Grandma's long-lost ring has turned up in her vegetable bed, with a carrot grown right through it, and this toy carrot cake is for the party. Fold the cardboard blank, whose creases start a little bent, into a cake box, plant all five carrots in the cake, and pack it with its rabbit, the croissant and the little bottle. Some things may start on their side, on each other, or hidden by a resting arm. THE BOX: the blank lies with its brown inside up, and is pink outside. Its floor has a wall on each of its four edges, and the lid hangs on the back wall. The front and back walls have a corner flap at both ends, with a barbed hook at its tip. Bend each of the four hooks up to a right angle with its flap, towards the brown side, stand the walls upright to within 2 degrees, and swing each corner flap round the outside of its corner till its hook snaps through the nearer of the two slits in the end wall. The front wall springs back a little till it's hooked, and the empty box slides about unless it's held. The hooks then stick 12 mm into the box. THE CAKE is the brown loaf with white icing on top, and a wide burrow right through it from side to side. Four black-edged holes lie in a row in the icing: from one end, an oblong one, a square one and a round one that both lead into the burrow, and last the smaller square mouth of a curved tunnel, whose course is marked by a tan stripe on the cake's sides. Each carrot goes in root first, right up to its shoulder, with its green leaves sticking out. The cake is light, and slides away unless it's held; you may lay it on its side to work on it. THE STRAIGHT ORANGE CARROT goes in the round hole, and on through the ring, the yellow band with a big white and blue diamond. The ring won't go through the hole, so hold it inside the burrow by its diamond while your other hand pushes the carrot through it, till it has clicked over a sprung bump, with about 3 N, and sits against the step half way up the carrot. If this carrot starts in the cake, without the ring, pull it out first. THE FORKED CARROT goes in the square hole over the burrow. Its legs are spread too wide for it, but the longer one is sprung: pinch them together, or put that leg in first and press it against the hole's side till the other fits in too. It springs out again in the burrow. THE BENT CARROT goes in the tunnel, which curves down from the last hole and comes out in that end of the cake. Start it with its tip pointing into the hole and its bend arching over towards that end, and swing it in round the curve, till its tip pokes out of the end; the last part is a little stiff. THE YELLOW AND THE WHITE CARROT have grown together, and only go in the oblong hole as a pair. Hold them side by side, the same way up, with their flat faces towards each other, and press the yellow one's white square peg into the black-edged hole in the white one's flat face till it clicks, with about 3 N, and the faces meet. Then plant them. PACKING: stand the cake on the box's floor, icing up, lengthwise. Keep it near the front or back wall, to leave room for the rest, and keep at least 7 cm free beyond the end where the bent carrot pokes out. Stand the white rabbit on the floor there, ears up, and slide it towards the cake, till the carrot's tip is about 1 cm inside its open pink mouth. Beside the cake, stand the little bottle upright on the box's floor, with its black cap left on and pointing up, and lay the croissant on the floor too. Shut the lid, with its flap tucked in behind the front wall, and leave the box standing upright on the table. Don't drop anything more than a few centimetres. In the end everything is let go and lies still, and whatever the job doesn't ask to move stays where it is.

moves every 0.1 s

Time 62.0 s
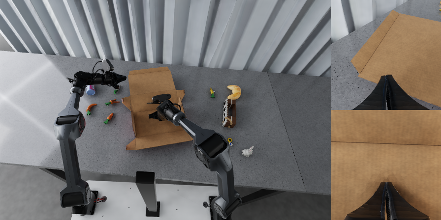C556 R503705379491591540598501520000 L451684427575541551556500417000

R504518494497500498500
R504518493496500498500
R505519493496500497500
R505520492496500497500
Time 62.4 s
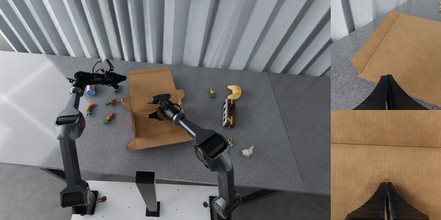C556 R503705380490590541598501521000 L451684427575541551556500417000

R505521492496500497500
R505521492495500497500
R505522491495500497500
R506523491495500497500
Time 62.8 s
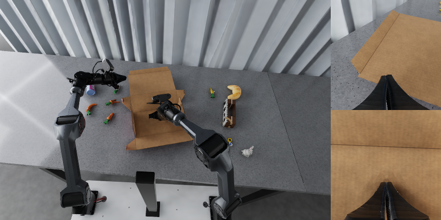C556 R503705380490590542598502521000 L451684427575541551556500417000

R505523491495500497500 L501504500
R505523491494500496500 L501507500
R506523491494500496500 L501516500
R506524491494500496500 L500526500
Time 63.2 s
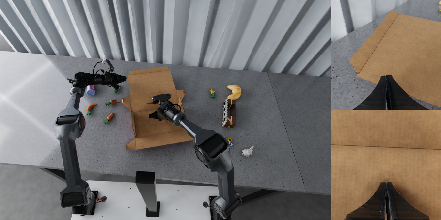C556 R503705380489590542598502521000 L451686426576540550555500417000

R506525490494500496500 L500532501
R506526490494501496500 L499536502
R506527491494501496500 L505536505
R506527491494500496500 L511534508
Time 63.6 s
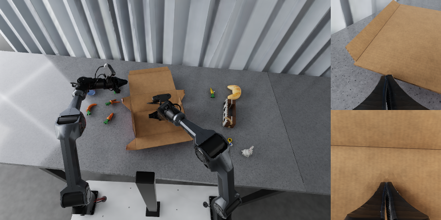C556 R503705380489590543598502520000 L451694427576540552556501417000

R506527490494500496500 L519529513
R506528490494500496500 L527524516
R506528490494500496500 L524506510
R506529489493500496500 L518490503
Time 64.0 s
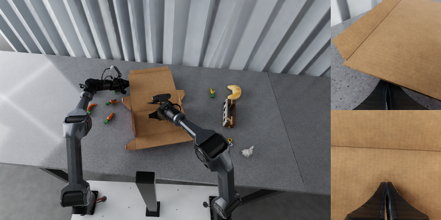C556 R503705381489589544598502521000 L457700431576541552557499418000

R507529489493500496500 L511477495
R507530488493500495500 L510467490
R507530488493500495500 L511458484
R507530487492501495500 L513455480
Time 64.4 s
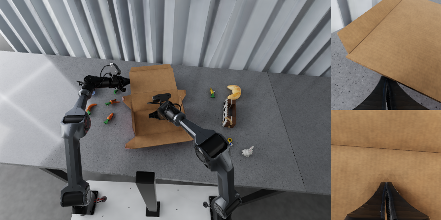C556 R503705381489589544598502521000 L457692429574542552558499418000

R506531486492501495500 L514458477
R506531486492500495500 L515461475
R506530486492500495500 L517464473
R506531485492500495500 L518466471
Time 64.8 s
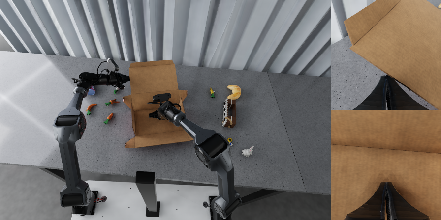C556 R503705382489589545598502521000 L458680423574542553558500419000

R506531485492500496500 L518468469
R506531485492500496500 L519470468
R506531485491500495500 L520473466
R505531484491500495500 L520476464
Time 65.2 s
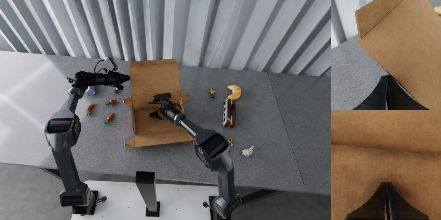C556 R503705382489589545598502521000 L459670414574542553559500419000

R505530484491500495500 L521480463
R505530484491500495500 L522483462500503500500
R505531484491500495500 L522488467500504500500
R505531484491500495500 L521491472500504499500
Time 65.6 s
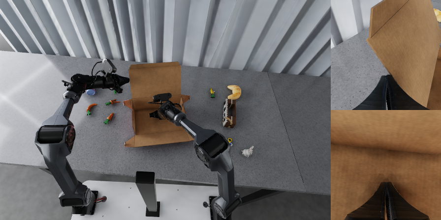C556 R503705382489589545598502521000 L461664403573542554559501420000

R505531484491500495500 L520496481500504499500
R505530483491500495500 L516502489499504500500
R505530483491500495500 L507511496498502501500
R505530484491500495500 L503516499497501501500
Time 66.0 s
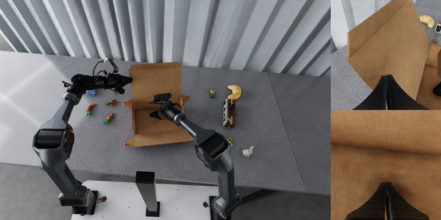C556 R503705382489589545598502521000 L465659400575539553557502418000

R505531484491500495500 L499516501497501501500
R505531484491500495500 L496516502497501501500
R505531483491500495500 L485518506497501501500
R505530484491500495500 L474520509497501502500
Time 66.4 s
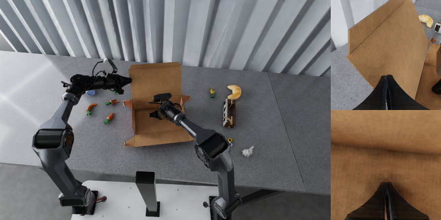C556 R503705382489589545598502521000 L463659400576539553557502418000

R505530484491500495500 L471521511498501502500
R505530483491500495500 L475522510497501502500
R505531483491500495500 L486521507497501502500
R505531484491500495500 L495519504497502501500
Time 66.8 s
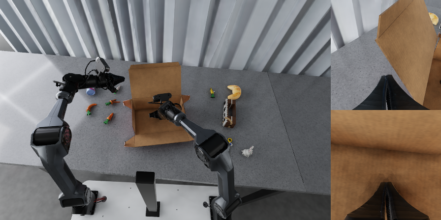C556 R503705382489589545598502521000 L455660402575539554558502418000

R505531484491500495500 L500518503497502501500
R505531483491500495500 L500517503497502501500
R505530483491500495500 L500517503497501501500
R505531484491500495500 L500517503497501501500
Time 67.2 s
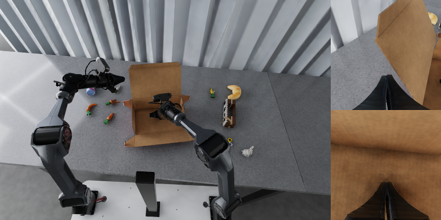C556 R503705382489589545598502521000 L455661402575539553557502418000

R505531484491500495500 L499517503497501501500
R505530483491500495500 L499517503497501501500
R505530483491500495500 L499517503497501501500
R505531484491500495500 L500517503497501501500
R505531484491500495500 L500517502497501501500
R505530483491500495500 L500514502
R505531483491500495500 L500512501
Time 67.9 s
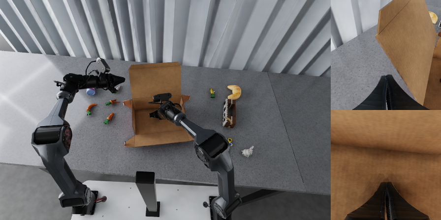C556 R503705382489589545598502521000 L455662403575540552557501418000

R505531483491500495500 L500512501
R505531484491500495500 L499512501
R505530484491500495500 L499512501
R505530484491500495500 L500512501
R505531484491500495500 L500512501
R505531483491500495500 L500512501
R505531483491500495500 L500512501
R505530484491500495500 L500512501
R505531484491500495500 L499512501
R505530483491500495500 L500510501
R505530484491500495500 L500507500
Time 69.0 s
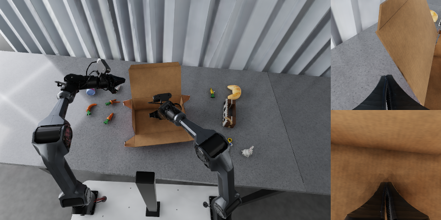C556 R503705382489589545598502521000 L455663403575540552556501417000

R505531484491500495500 L500505500
R505531484491500495500 L500505500
R505530484491500495500 L500505500
R505530483491500495500 L502504505
R505530483491500495500 L504503510
R505531484491500495500 L509501519
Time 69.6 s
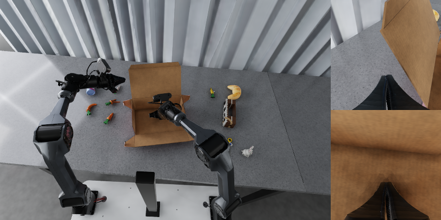C556 R503705382489589545598502521000 L455664405575541552557501418000

R505531484491500495500 L515499525
R505530483491500495500 L522504525
R505530484491500495500 L526510522
R505531484491500495500 L525510516
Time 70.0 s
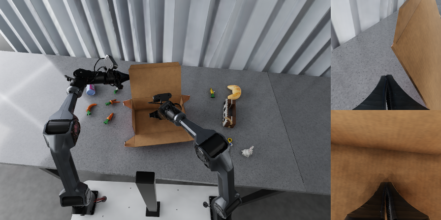C556 R503705382489589545598502521000 L463667412577541549554499416000

R505531483491500495500 L522506512
R505531484491500495500 L514496501
R505531484491500495500 L509488490
R505531483491500495500 L505485482
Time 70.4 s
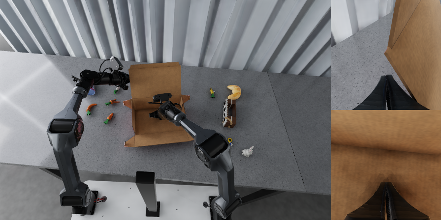C556 R503705382489589545598502521000 L466669412576542550556498417000

R505531483491500495500 L506482477
R505531484491500495500 L508482478
R505531484491500495500 L510482480503501500500
R505530484491500495500 L510484485503502499500
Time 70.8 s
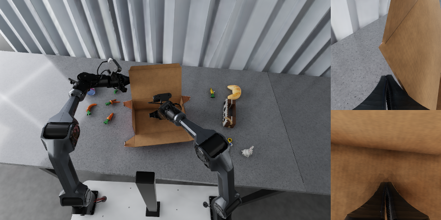C556 R503705382489589545598502521000 L465667406574543552558499418000

R505531483491500495500 L511486490503502499500
R505530484491500495500 L511487492502502499500
R505531484491500495500 L511488493502502499500
R505531483491500495500 L511488493502502499500
R505531483491500495500 L510488493502502499500
R505530483491500495500 L503489496502502499500
R505531484491500495500 L496491499502502499500
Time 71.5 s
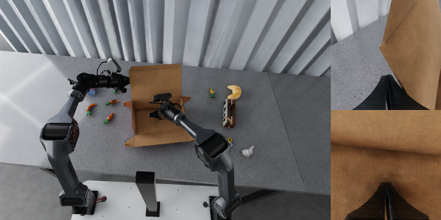C556 R503705382489589545598502521000 L465666406574543552557500418000

R505531483491500495500 L486493502502502499500
R505531483491500495500 L476496507
R505531484491500495500 L478500508
R505530484491500495500 L484501507
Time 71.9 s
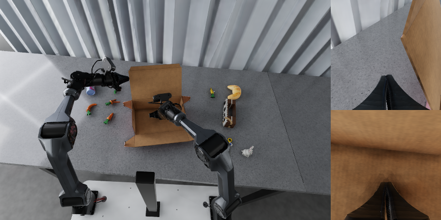C556 R503705382489589545598502521000 L459666408575542551556500417000

R505531483491500495500 L493500504
R505531483491500495500 L500498501
R505531484491500495500 L501498500
R505530484491500495500 L501497500
R505530484491500495500 L501498500
R505531483491500495500 L501498500
R505531483491500495500 L501497500
R505530484491500495500 L501498500
R505531483491500495500 L501498500
R505530484491500495500 L501498500
R505531484491500495500 L501498500
R505530483491500495500 L501498500
R505531483491500495500 L501498500
R505531484491500495500 L501498500
R505530484491500495500 L500498500
R505531483491500495500
R505531483491500495500
R505530484491500495500
R505530484491500495500
R505530484491500495500 L501483499
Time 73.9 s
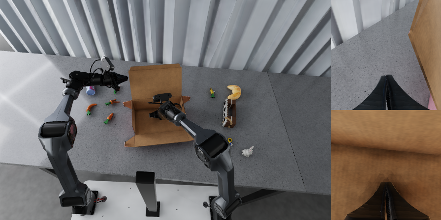C556 R503705382489589545598502521000 L458665409575541551556500417000

R505531483491500495500 L501467498
R505531484491500495500 L505457480
R505531484491500495500 L508455462499501500500
R505530483491500495500 L512460444
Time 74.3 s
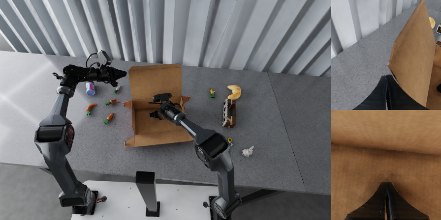C556 R503705382489589545598502521000 L459651402576541551555501417000

R505530483491500495500 L514467434500501500500
R505531484491500495500 L514478431
R505531483491500495500 L513486431499501500500
R505530483491500495500 L512495431
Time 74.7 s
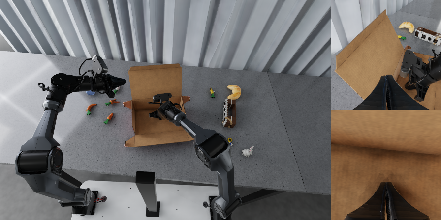C556 R503705382489589545598502521000 L463639376577539550553504415000

R505531483491500495500 L511503431
R505531484491500495500 L510512432497500500540
R505530484491500495500 L509518435497500500540
R505530484491500495500 L506525449493499502540
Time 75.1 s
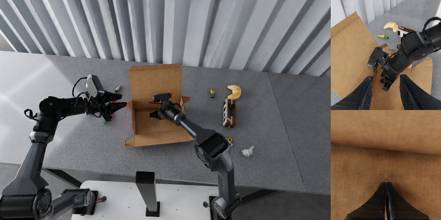C556 R503705382489589545598502521000 L466637349578538549551507414039

R505531483491500495500 L504530462489498503536
R505531483491500495500 L499534489482494506523
R505531484491500495500 L496536509477491508508
R505531483491500495500 L492538538473486511500
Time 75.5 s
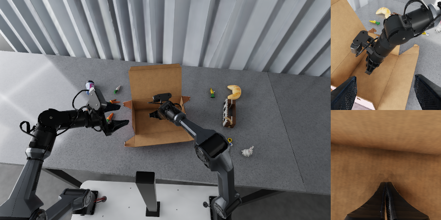C556 R503705382489589545598502521000 L467643340573550546553500415068

R505530483491500495500 L489537560472482514500
R505530484491500495500 L488542576474478515500
R505531484491500495500 L489547583478476516500
R505531483491500495500 L492552585484475516500
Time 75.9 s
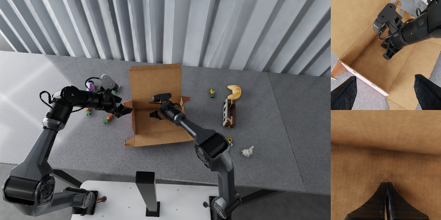C556 R503705382489589545598502521000 L465652359555573541569489428068

R505531483491500495500 L494552586489475516500
R505531483491500495500 L496550580495476514500
R505530484491500495500 L497546573499478513500
R505531483491500495500 L498538558503483510500
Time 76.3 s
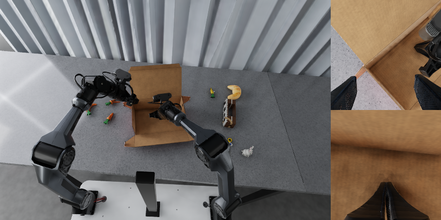C556 R503705382489589545598502521000 L467667379534584541584492447068

R505531483491500495500 L497531547505487508500
R505531484491500495500 L495531534506492506500
R505530484491500495500 L494532526507495505500
R505531483491500495500 L494524520507497505500
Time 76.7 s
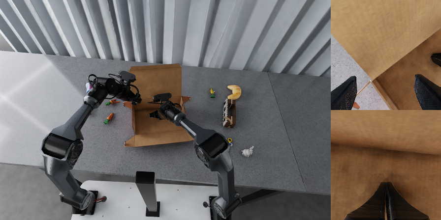C556 R503705382489589545598502521000 L468677385529585543588494453068

R505531483491500495500 L494516516506498505500
R505531484491500495500 L494508515506499505500
R505531483491500495500 L493505514506499505500
R505530483491500495500 L493505514506499505500
R505531484491500495500 L493505514506499505500
R505531484491500495500 L493505514506499505500
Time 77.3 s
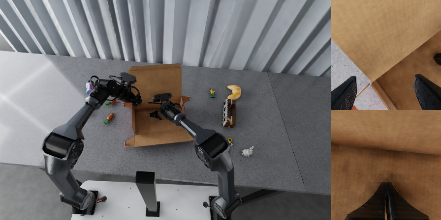C556 R503705382489589545598502521000 L468678386528585544588495453068

R505530483491500495500 L493505514506499505500
R505531483491500495500 L494504511505499504500
R505531484491500495500 L496503508504499502500
R505530484491500495500 L498501504
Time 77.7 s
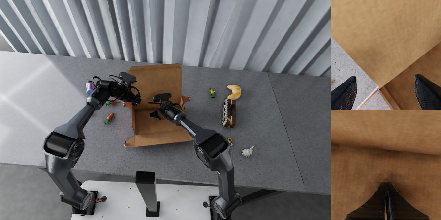C556 R503705382489589545598502521000 L467680388525585547589499454068

R505530483491500495500 L498500503
R505531483491500495500 L499499503
R505531484491500495500 L499498503
R505530484491500495500 L499498503
R505530484491500495500 L499498503
R505531483491500495500 L499498503
R505531483491500495500 L499498503
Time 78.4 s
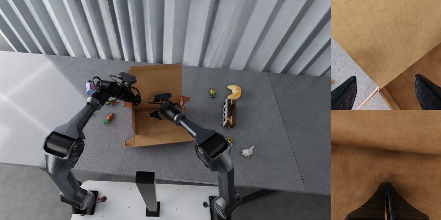C556 R503705382489589545598502521000 L467680389525584548589499454068

R505530484491500495500 L499498502
R505530484491500495500 L499499501
R505531483491500495500 L499499501
R505531483491500495500
R505531483491500495500
R505530484491500495500 L499503501
R505530484491500495500 L499507501
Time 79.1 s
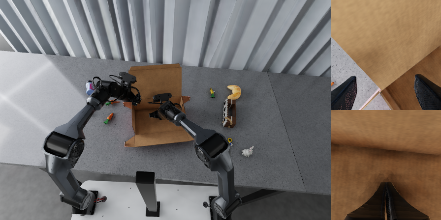C556 R503705382489589545598502521000 L467680389525584548589500454069

R505531483491500495500 L498515501500499501500
R505531483491500495500 L498521502
R505531484491500495500 L498519502
R505530484491500495500 L499514502
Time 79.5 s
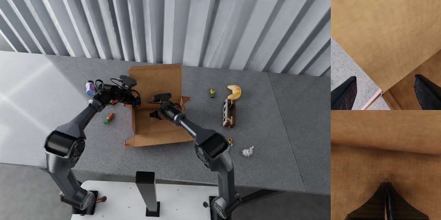C556 R503705382489589545598502521000 L466686389524584548589500455069

R505531483491500495500 L499507501
R505531483491500495500 L500502501
R505531484491500495500
R505531484491500495500
R505530483491500495500
R505531483491500495500
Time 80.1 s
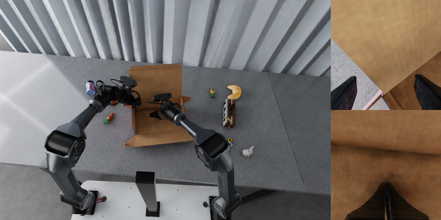C556 R503705382489589545598502521000 L466687390524584549589501455069

R505531483491500495500
R505531484491500495500
R505530484491500495500
R505530483491500495500
R505531483491500495500 L500500499
R505531484491500495500 L500500497500499500500
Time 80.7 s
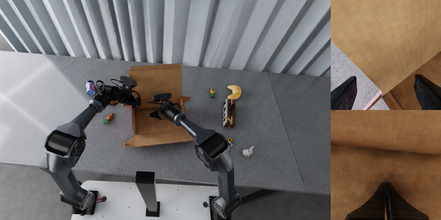C556 R503705382489589545598502521000 L466687390524584549589501455069

R505530484491500495500 L500500494500499499495
R505530483491500495500 L501500492500498499495
R505530484491500495500 L501497490500499499490
R505531484491500495500 L502494490501499499491
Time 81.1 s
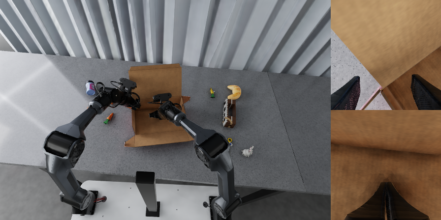C556 R503705382489589545598502521000 L466689388523584548590500456059

R505530483491500495500 L503495490501498499490
R505531483491500495500 L503496491500497499492
R505531483491500495500 L503496492500496500490
R505531483491500495500 L503497493500496500492
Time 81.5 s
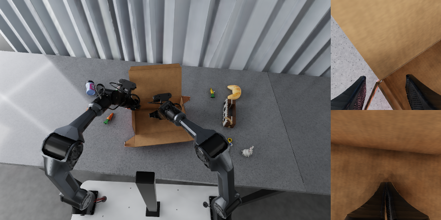C556 R503705382489589545598502521000 L466688386522584550591500459046

R505530483491500495500 L503497494500494500490
R505531484491500495500 L503497494500493499492
R505531484491500495500 L502497495499490499490
R505530483491500495500 L502497496499488499492
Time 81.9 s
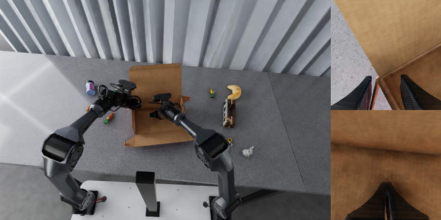C556 R503705382489589545598502521000 L466688386518584552595500467033

R505530483491500495500 L501498496499486499490
R505531484491500495500 L500498496499485500491
R505531484491500495500 L500498495499483500490
R505530483491500495500 L499498494499481500490
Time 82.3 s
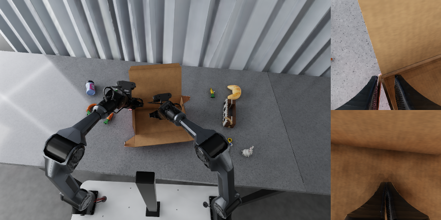C556 R503705382489589545598502521000 L466688386509584554599499485019

R505531483491500495500 L499498494499480500490
R505530484491500495500 L499498494499479501492
R505530484491500495500 L499498495499481501494
R505530484491500495500 L499498496499483502495
